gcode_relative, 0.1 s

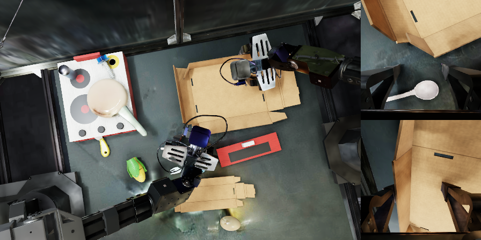R 315 -184 24, 25 29 -92, -96 -7 -28, 62. L 120 14 15, 52 -23 -83, -43 -90 -2, 63. Camera 131 54 767, 7 -2 -100, -19 -98 0

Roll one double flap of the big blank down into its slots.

T1 G91 G1 X0.0 Y0.0 Z0.0 A0.1 B0.0 C-0.2 S63.5
T2 G91 G1 X6.2 Y1.1 Z-0.2 A0.0 B-0.1 C-0.3 S64.2
